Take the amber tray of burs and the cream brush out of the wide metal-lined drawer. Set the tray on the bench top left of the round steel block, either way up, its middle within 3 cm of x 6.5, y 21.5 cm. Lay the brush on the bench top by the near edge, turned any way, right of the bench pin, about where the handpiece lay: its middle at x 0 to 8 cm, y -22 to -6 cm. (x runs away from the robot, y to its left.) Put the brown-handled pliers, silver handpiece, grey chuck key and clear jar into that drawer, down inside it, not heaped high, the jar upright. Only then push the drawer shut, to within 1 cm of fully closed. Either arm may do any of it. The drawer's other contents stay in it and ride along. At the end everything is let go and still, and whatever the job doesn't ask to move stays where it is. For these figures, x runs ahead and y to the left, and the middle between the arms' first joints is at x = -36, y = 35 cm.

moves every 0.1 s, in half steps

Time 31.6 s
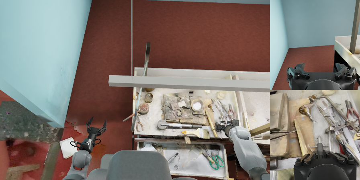C562 R650823345505589545599500487019e628703238 L440789348520528594598500479089e408768192

R500500502500500498481
R500500502500500498481
R491498502500492500490
R485496501500484500490
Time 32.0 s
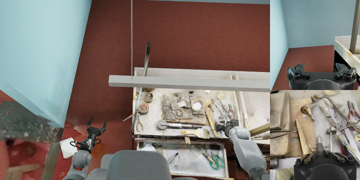C562 R649823346504589545600500492019e628702237 L440789348520528594598500479089e408768192

R489470493500488500490
R489444487500494502490
R498440493
R502452499
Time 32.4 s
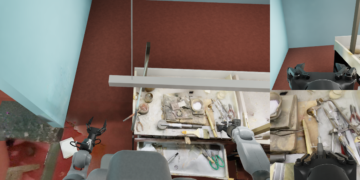C562 R647816343501590544600500496019e628698234 L440789348520528594598500479089e408768192

R500474498
R501486502
R501492504
R501492504
R501492504
R501494504
R501494504
R501494504
R501494504
R501494504
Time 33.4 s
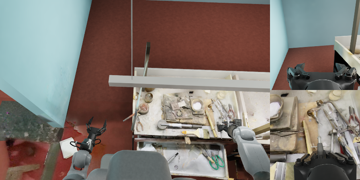C562 R647814343501590544600500496019e627697233 L440789348520528594598500479089e408768192

R501494502
R501496502
hold
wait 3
R496496483
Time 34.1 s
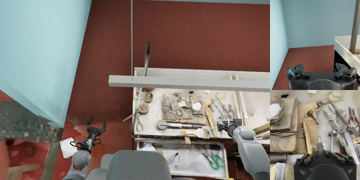C562 R647813343501589545600501496019e627696232 L440789348520528594598500479089e408768192

R491494463502500499490
R486492424502498499490
R480492394
R478498369498498500490
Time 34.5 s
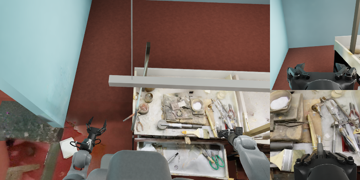C562 R643811330501588548600501498019e625686224 L440789348520528594598500479089e408768192

R474504362500498498490
R472534361498498500490
R472558372498498500490
R471590390
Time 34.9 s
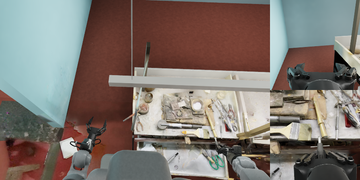C562 R638817307500586551600499500019e622676219 L440789348520528594598500479089e408768192

R471608407498498501490
R468622422e524560537
R472630427498498501490e526578545
R471628443501496502490
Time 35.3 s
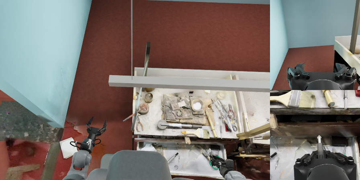C562 R633840293500585552600499501019e625687226 L440789348520528594598500479089e408768192

R468630445
R472628446498496501490
R475624453
R483602469
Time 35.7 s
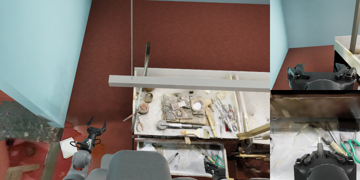C562 R630863286499585553600500503019e628705239 L440789348520528594598500479089e408768192

R486582482
R492558492
R492546492
R496524493
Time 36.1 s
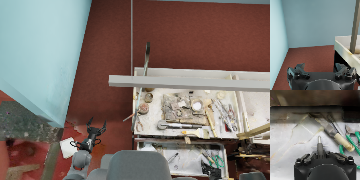C562 R629873285498585552600500503019e626716244 L440789348520528594598500479089e408768192

R496510493
R498504493
R499502494
R499502494
R499502494
R499502494
R499502494
R499502496
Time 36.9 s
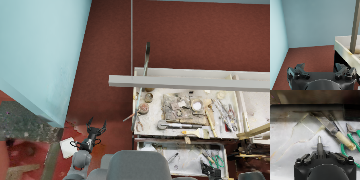C562 R629874284498585552600500504019e626717245 L440789348520528594598500479089e408768192

hold
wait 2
R500500498500500500514
R500498500500500500513
R500498500500500500511
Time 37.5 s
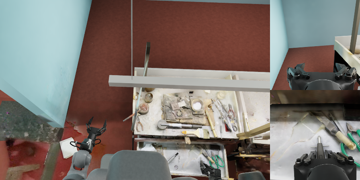C562 R629874284498585552600500504028e626717245 L440789348520528594598500479089e408768192

hold
R501480494
R502464490
R485436494
